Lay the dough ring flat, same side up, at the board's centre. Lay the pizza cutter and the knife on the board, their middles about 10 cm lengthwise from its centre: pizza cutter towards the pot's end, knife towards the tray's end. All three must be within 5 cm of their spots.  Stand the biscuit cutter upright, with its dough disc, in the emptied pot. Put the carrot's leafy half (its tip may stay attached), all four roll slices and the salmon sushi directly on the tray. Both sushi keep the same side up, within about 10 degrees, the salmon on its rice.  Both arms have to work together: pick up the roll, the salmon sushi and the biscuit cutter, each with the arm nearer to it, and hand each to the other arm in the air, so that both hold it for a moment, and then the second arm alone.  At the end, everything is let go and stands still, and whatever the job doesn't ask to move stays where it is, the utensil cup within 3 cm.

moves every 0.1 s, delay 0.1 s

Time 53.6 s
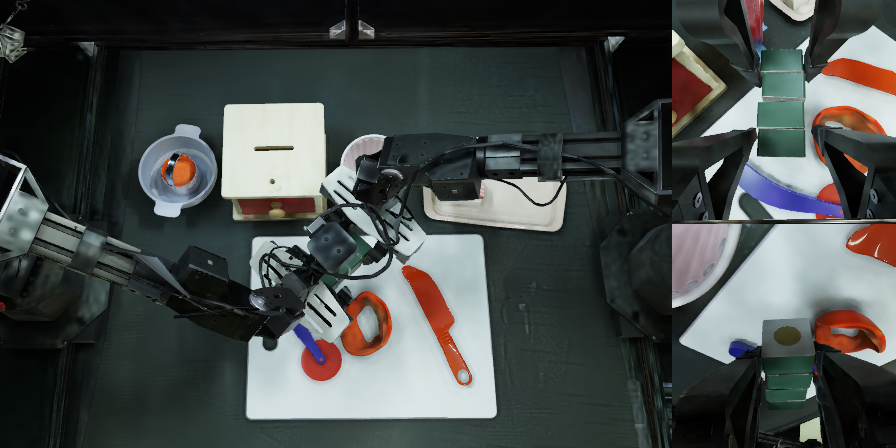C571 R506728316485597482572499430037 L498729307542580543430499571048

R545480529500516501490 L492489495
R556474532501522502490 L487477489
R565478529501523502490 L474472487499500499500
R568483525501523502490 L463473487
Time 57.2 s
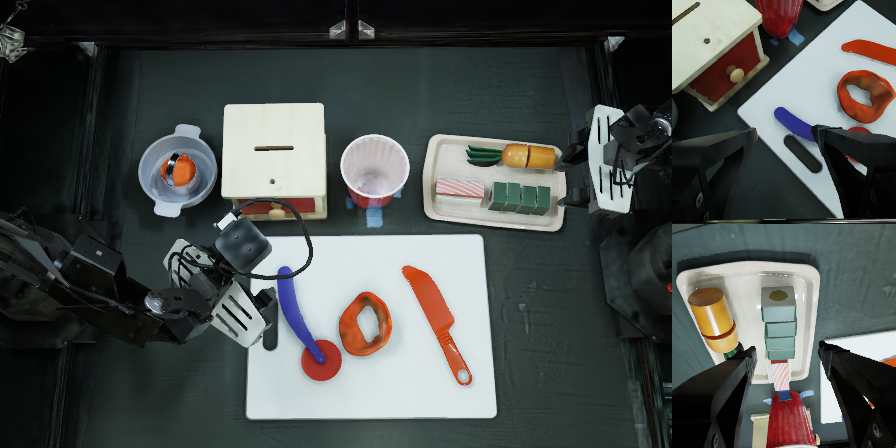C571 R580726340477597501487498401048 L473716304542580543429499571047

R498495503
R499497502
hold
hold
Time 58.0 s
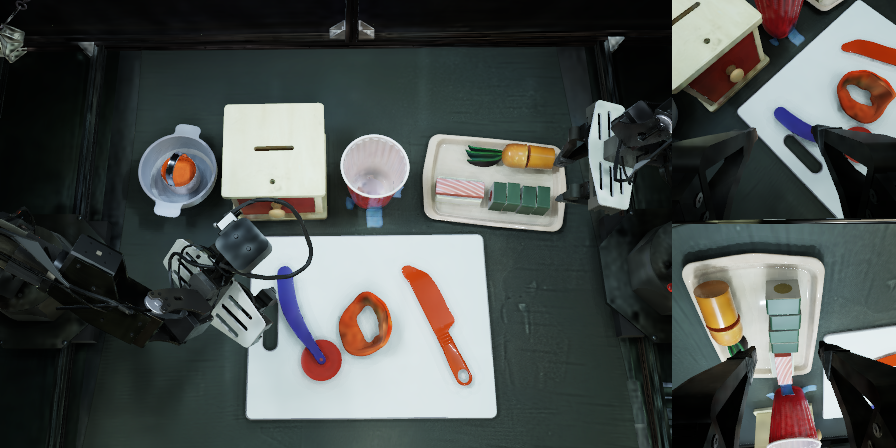C571 R580724341476597502487499401048 L473716304542580543429499571047

hold
hold
hold
hold
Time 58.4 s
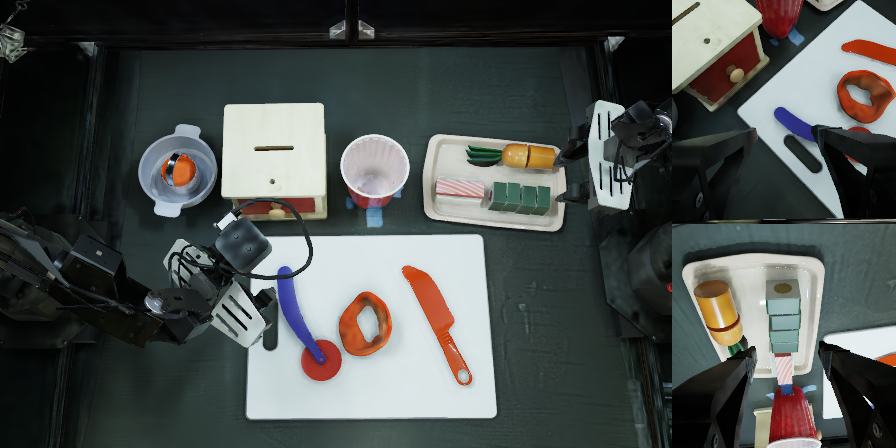C571 R580724341476597502487499401048 L473716304542580543429499571047

hold
hold
hold
hold
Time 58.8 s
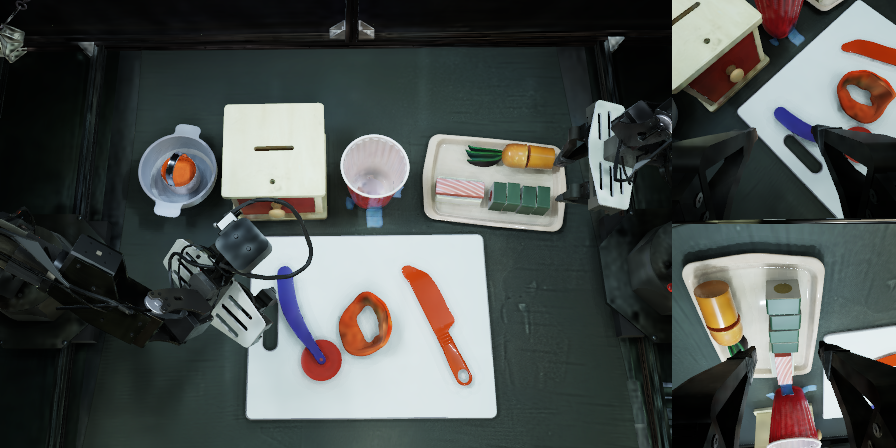C571 R580724341476597502487499401048 L473716304542580543429499571047

done
